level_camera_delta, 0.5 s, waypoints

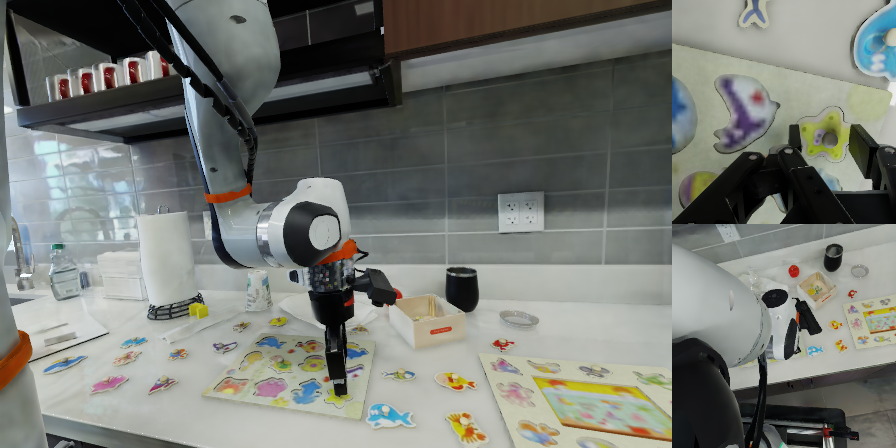R -13 320 441, 4 100 -4, -3 -4 -100, 37. Camera 352, -1 11 99, 100 7 0

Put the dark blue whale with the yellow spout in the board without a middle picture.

R470463505500505501499
